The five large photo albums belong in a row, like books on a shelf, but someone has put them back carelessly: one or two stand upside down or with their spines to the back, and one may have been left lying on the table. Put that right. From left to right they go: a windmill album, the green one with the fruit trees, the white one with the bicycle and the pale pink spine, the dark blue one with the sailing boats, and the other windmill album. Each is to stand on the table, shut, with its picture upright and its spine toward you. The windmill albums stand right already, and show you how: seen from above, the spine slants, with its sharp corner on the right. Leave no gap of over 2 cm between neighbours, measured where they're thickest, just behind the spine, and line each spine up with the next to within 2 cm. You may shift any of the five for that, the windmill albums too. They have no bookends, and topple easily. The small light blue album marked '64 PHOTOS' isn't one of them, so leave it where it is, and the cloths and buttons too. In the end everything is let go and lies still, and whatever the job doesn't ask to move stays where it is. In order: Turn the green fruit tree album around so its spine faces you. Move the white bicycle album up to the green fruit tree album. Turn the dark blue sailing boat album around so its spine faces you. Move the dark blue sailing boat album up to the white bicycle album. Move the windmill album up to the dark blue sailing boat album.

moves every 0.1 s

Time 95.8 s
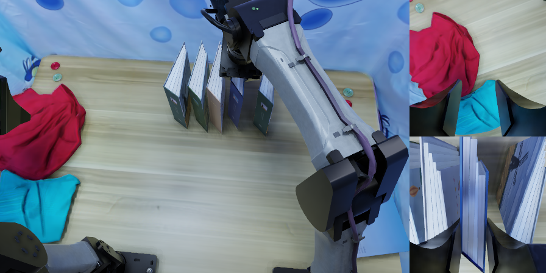C568 R514638342504589545599501487028 L406621314528576559590500457046

R496527500495500497490
R496527500495500497490
R496524501495500498490
R495522502496500498490
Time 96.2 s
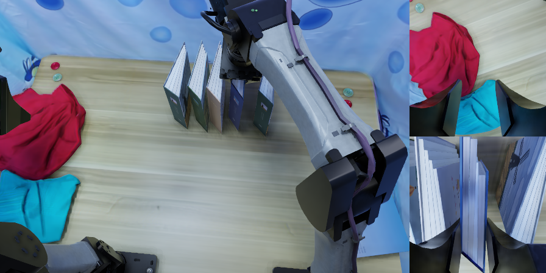C568 R514640342505590544599501487028 L406621314528576559590500457046

R495522502496500498490
R496520502496500498490
R497516501497501499490
R499508500
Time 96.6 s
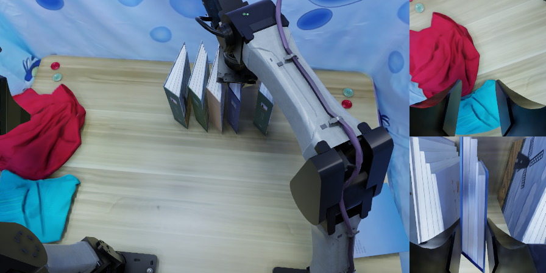C568 R513645342506591541599499488028 L406621314528576559590500457046

hold
hold
hold
R501501500500501500514
R501501500500500500509
